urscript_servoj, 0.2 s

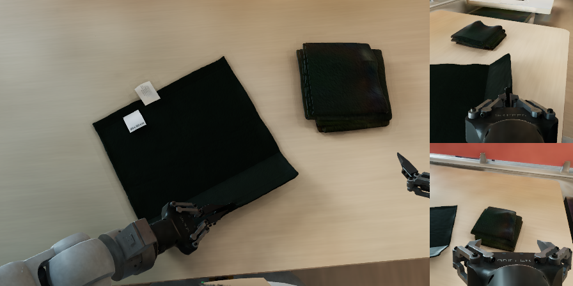R joints -121 73 71 135 19 -31 -37, 298 -350 180, 79 19 -58, 24 -97 1, 102. L joints 72 -30 27 -124 -25 15 1, 235 -10 59, 33 -75 -57, -91 -40 0, 8. Camera 91 17 1017, 27 -2 -96, -9 -100 0
servoj([-2.1109, 1.2824, 1.2469, 2.3512, 0.3350, -0.5489, -0.6433]) # right
rq_move(0) # right
servoj([1.2623, -0.5236, 0.4668, -2.1605, -0.4421, 0.2650, 0.0206]) # left
rq_move(234) # left

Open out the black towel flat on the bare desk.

servoj([1.2732, -0.5397, 0.4814, -2.1349, -0.4236, 0.2494, 0.0124]) # left
rq_move(255) # left
